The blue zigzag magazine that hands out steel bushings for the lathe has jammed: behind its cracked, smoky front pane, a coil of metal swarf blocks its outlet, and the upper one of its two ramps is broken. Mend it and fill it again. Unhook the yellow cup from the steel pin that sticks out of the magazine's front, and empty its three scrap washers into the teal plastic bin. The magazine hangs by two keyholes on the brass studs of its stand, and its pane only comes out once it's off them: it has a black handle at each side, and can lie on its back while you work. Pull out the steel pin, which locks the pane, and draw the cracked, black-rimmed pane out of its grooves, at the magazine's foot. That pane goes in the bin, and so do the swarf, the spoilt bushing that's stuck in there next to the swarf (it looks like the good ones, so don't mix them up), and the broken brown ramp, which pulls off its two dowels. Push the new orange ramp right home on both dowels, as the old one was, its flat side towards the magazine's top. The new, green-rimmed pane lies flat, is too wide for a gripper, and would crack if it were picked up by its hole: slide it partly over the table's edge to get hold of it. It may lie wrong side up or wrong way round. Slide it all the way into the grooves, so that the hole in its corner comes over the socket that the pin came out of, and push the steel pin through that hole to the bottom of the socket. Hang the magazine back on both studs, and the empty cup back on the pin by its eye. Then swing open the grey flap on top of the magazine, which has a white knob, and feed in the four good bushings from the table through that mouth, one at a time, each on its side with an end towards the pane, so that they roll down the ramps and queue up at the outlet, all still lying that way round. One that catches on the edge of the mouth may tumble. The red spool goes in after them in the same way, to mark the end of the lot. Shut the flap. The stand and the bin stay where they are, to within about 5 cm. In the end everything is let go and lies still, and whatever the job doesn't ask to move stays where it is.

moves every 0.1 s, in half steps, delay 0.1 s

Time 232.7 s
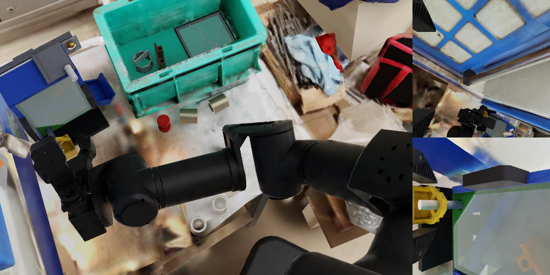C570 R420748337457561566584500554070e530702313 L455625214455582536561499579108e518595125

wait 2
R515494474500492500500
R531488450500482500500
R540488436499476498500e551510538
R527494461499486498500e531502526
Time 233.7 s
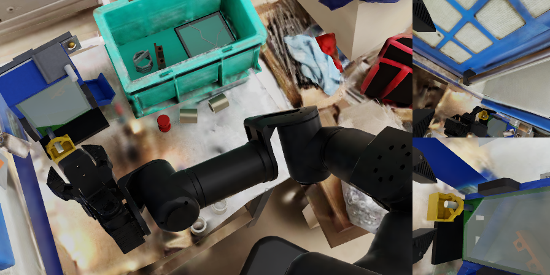C570 R428740327441556558575511565070e544705320 L455625214455582536561499579108e518595125

R518458521489508533460
R518458521490508532460
R520454523490510535462
R521452524489508533480
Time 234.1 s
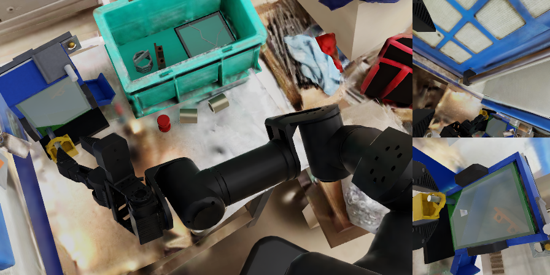C570 R431730331432544558573534559038e554707321 L455625214455582536561499579108e518595125

R524448525489508533491
R525440529490510535500e540508495
R526438530490508535500
R529434533490508535500
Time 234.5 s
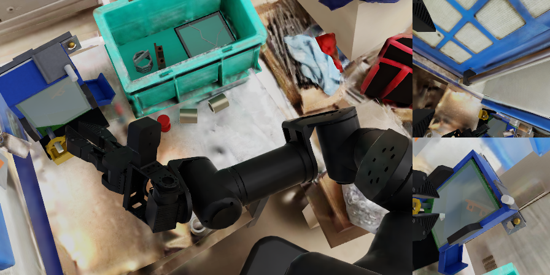C570 R436716336425528560563559551024e563709321 L455625214455582536561499579108e518595125

R531426536490508535500
R531422534490506535500
R531418536490508535500
R533420538490508535500
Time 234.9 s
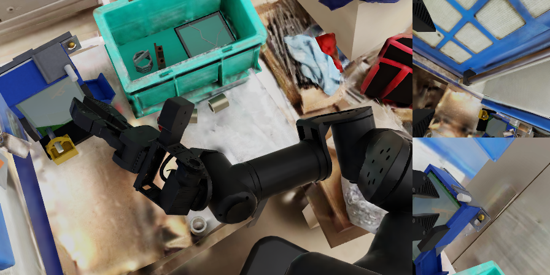C570 R442700344423513562548576543024e568709321 L455625214455582536561499579108e518595125

R520452523494504521500
R509488508
hold
hold
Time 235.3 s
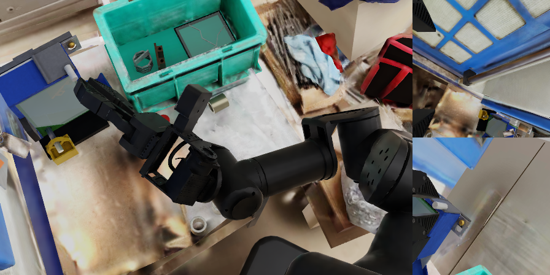C570 R444694346423508564542581541024e569709322 L455625214455582536561499579108e518595125

hold
R488500510
R474502522
R468500527
R468500527
R475486514512500490500
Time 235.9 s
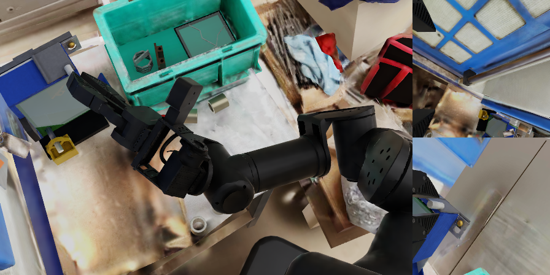C570 R440695350423508563542581541024e567708323 L455625214455582536561499579108e518595125

R486474502524498479500
R488464495529496478500
R487466490529496478500
R484468487531496478500
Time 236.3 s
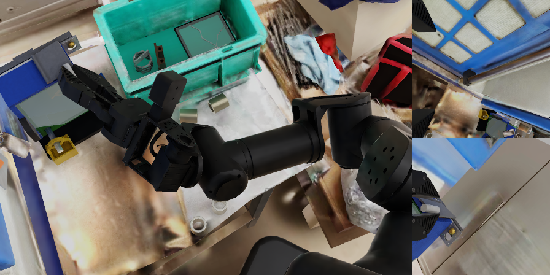C570 R437691351424510564554565554024e563704329 L455625214455582536561499579108e518595125

R481468487531494478500
R479476484529494478500
R479480484529496478500
R479486484530496477500
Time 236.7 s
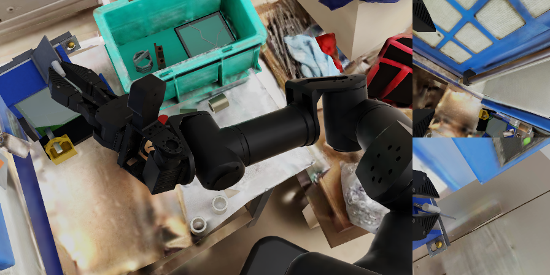C570 R434687349424508564560545566024e560700334 L455625214455582536561499579108e518595125

R476486484530496477500
R476490484530496477500
R476492484529496478500
R477498485530496477500
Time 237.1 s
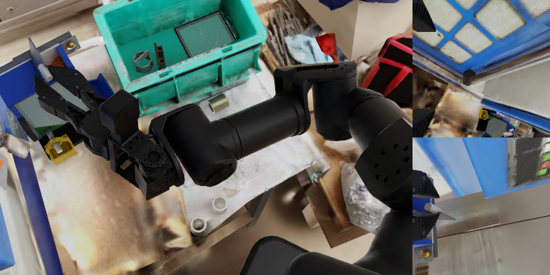C570 R429685345423508564564515575024e554695338 L455625214455582536561499579108e518595125

R475502487530496477500
R477506488530496477500
R478508487530498477500
R480510486530498477500
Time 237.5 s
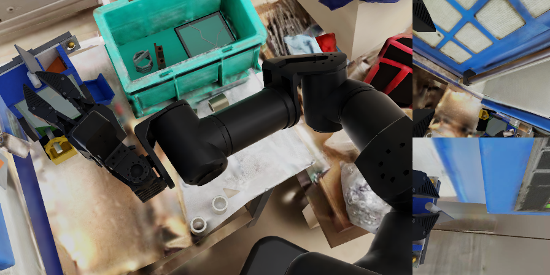C570 R425687343423508563563491577024e550691339 L455625214455582536561499579108e518595125

R480514486527496477500
R482516489527496477500
R482518489530496477500
R498510486518498487500
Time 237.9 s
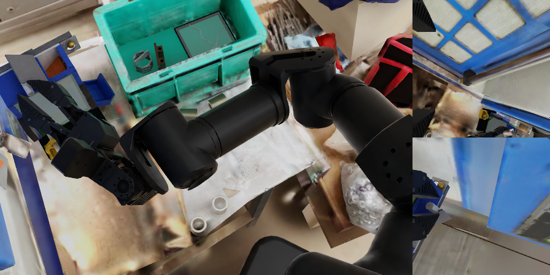C570 R421691341423508564556461573024e545689340 L455625214455582536561499579108e518595125

R513500481
R516498481
R514502485
R514502488
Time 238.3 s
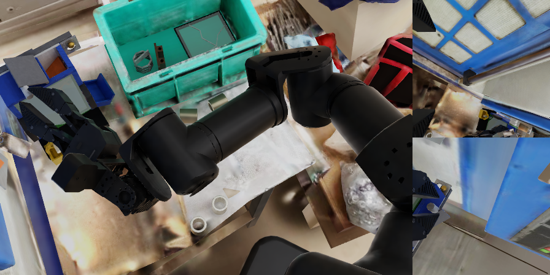C570 R423690338423507564556459572024e544688340 L455625214455582536561499579108e518595125

R512502490e509514492
R509502489e509518489
R509502489
R509500489
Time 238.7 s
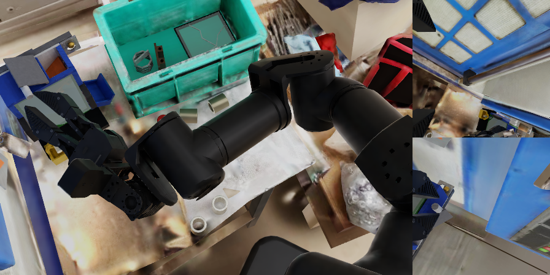C570 R426690336423508564555458572024e545690339 L455625214455582536561499579108e518595125

R506500495
hold
hold
hold
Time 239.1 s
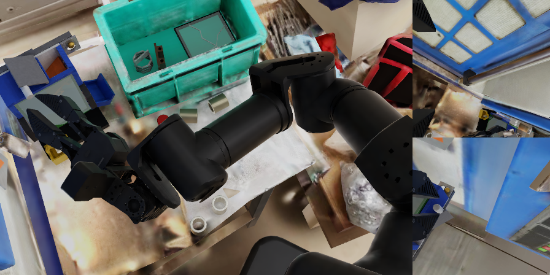C570 R427690335423508563555459572024e547691339 L455625214455582536561499579108e518595125

R523520493490496488520
R545538485479490479520
R535520491487494488516
R536524493485494486506
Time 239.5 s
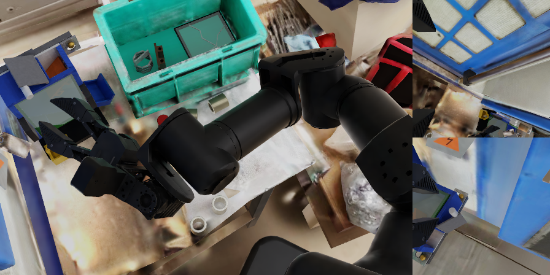C570 R433695333422521559549460578042e551690341 L455625214455582536561499579108e518595125

R548540485477492480500
R534522494487496488500e530504504
R533524493485494486500e528504502
R547540484477490480500
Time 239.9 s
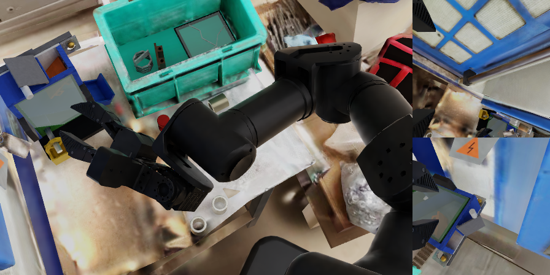C570 R440703330423538551539466586043e556689343 L455625214455582536561499579108e518595125

R534524494485494486500
R536524493487496485500
R547536481480494477500
R535524491487496485500
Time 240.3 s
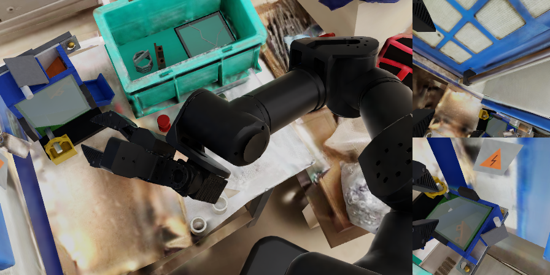C570 R448709327426553542531472591043e561687345 L455625214455582536561499579108e518595125

R533524490488496486500
R547538478483494477500
R535526486487496482500
R532524485489496484500
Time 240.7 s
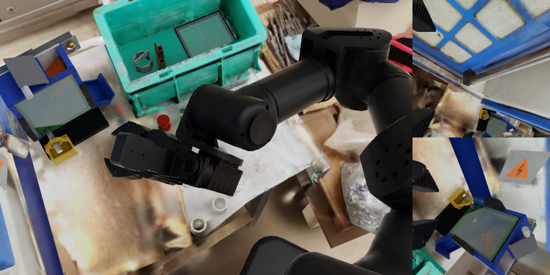C570 R457716323434568532524479595043e564684348 L455625214455582536561499579108e518595125

R544532478485496476500e503470519
R535524486490498482500e500468518
R532524485492498481500
R545534469488496474500
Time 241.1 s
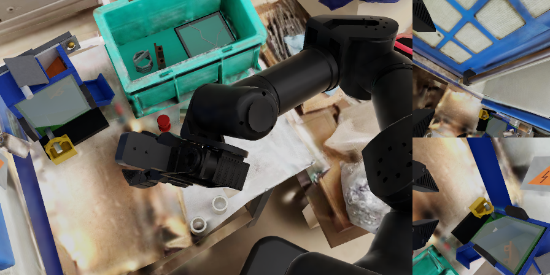C570 R466722318444580523518485597043e565680350 L455625214455582536561499579108e518595125

R534526479492496481500
R533526474493496480500e488474513
R544532468489496472500e479468515
R534524479493498480500
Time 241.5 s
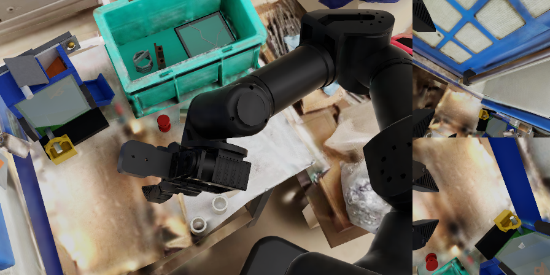C570 R475728311459590514513490599043e562677351 L455625214455582536561499579108e518595125

R533524477495498478500
R544532465492498472500e473482505
R531526468492498478500e475474508
R533522477495498478500
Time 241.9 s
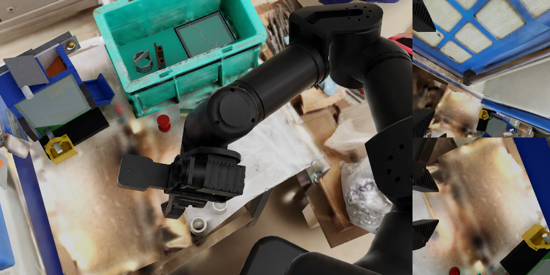C570 R482733306472596509510493599043e559675352 L455625214455582536561499579108e518595125

R536524474493498477500
R532526470493498480500
R518516484497498490500e481472508
R515512487497498490500e481464511
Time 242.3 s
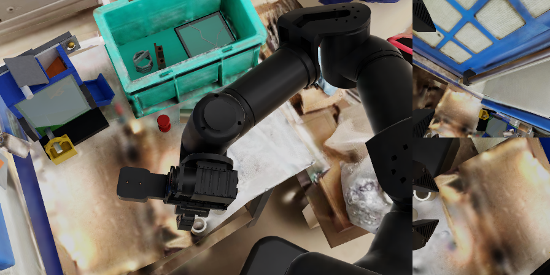C570 R489738299487599503508498600043e555674352 L455625214455582536561499579108e518595125

R516508494499498490500
R514512488498500489500
R512510490498500491500e481480503
R509508489498500494500e482470507
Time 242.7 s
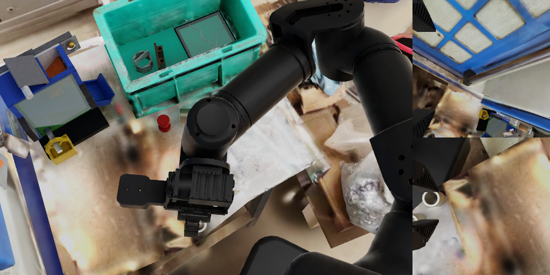C570 R493740297495600501507499600043e552670353 L455625214455582536561499579108e518595125

R509506498500500494500
R509506495499498493500
R508506493498500494500
R506506495499500496500e485474505
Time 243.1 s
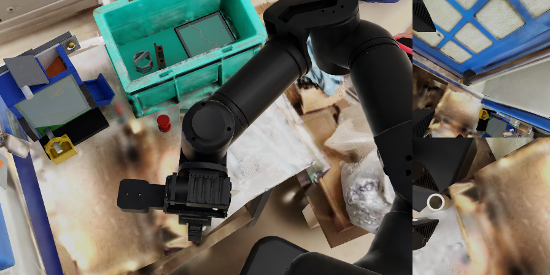C570 R495741296499600500506500600043e550666354 L455625214455582536561499579108e518595125

R505506496e484468506
hold
hold
hold
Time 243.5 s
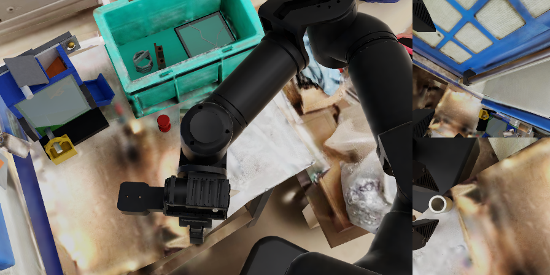C570 R496742295500600500506500600043e548664354 L455625214455582536561499579108e518595125

hold
R499518498
R499538498
R503548497
R505550496e488502495
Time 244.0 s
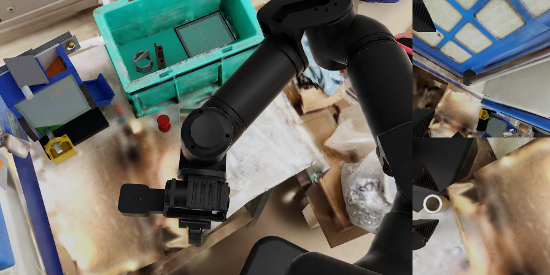C570 R495746295499600500506500600043e548665354 L455625214455582536561499579108e518595125

R505532496e486492499
R501514502
R497504503502500499460
R498502501500500500460
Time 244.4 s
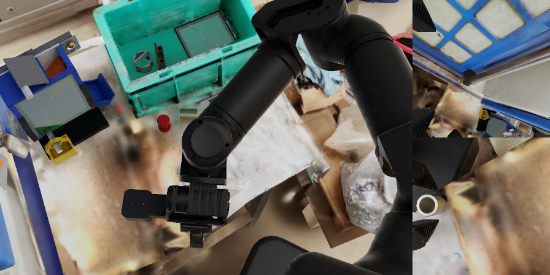C570 R496752295500600500506500600034e547665354 L455625214455582536561499579108e518595125

R498500501500500500467
R500500500500500500473
R500500500500500500473
R498500501500500500473
R495456504501500504490
R490412506502502509490
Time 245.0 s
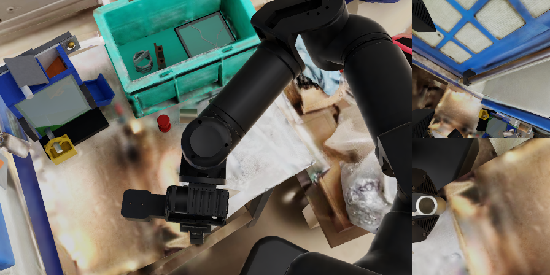C570 R496749295500600500506500600028e548663354 L455625214455582536561499579108e518595125

R469424513505506522490
R456460519507510533490e529470515
R462480520509512535490e534480513
R464482523509510535490
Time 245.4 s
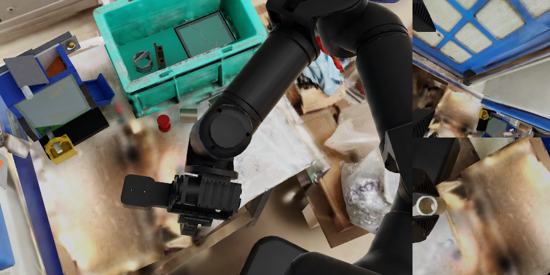C570 R488738299480598506513497599028e553659357 L455625214455582536561499579108e518595125

R466484519507510533490
R469488519507512533490
R469490516507510533490
R472490516508510530490
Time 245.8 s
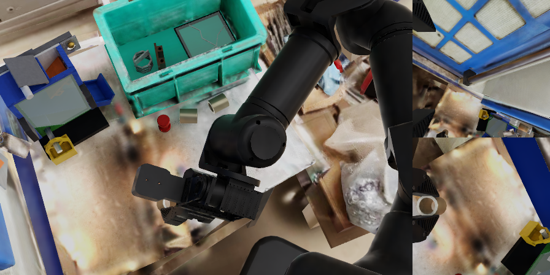C570 R480735303458590514521495598028e558659358 L455625214455582536561499579108e518595125

R472490516508510530490
R470490518506512532490
R470492518506512532490
R470494518506510532490
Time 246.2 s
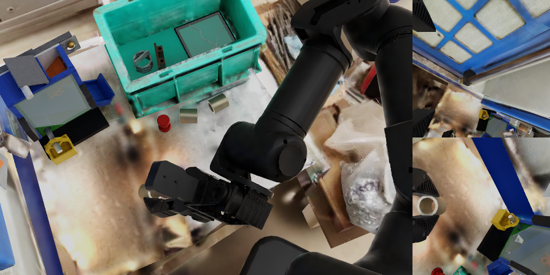C570 R472731307438575523530496595028e562664357 L455625214455582536561499579108e518595125

R470496518508510530490
R469496519508512530490
R467492520508512530490
R467490523509512532490
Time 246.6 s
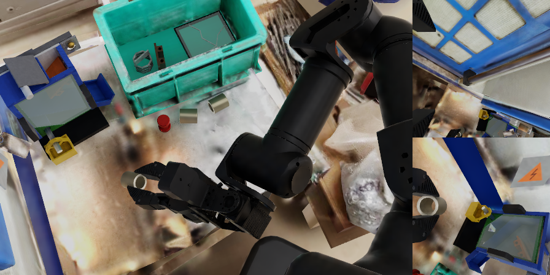C570 R464727312424556532538499592028e563670355 L455625214455582536561499579108e518595125

R465482527510516531490
R465480530509516529490
R459466535512518529490
R460458545513522528490
